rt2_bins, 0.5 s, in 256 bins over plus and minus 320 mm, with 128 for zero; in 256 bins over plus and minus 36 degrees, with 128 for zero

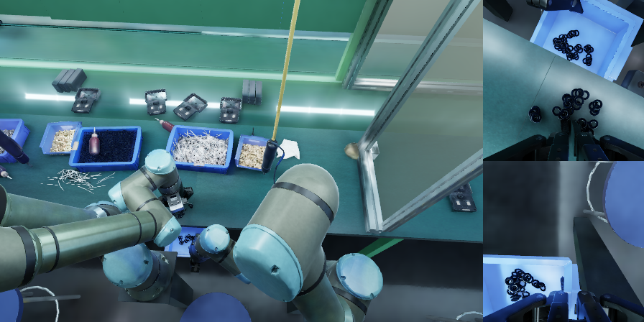R 83 181 -57, 3 34 -94, -100 0 -3, 7. L 250 246 15, -1 0 -100, -43 90 0, 6. Camera -140 8 1002, 51 1 -86, 5 -100 1

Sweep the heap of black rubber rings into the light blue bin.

0 128 128 128 128 128 128 255 117 123 128 128 128 128 236
